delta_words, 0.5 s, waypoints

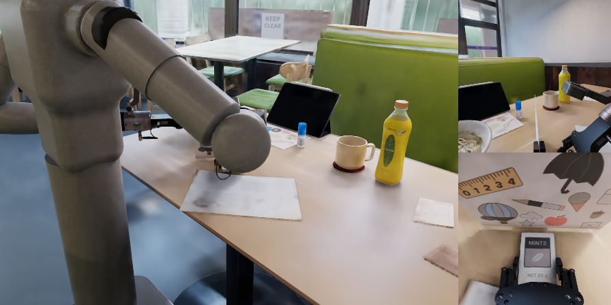R 7 492 1041, -8 69 72, 99 0 11, 58. L -93 377 1104, 99 0 11, 11 0 -99, 2. Camera 511, 0 40 92, 100 0 0

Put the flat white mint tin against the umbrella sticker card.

R right 0 tipaway 0 close 15 L down 9 close 2
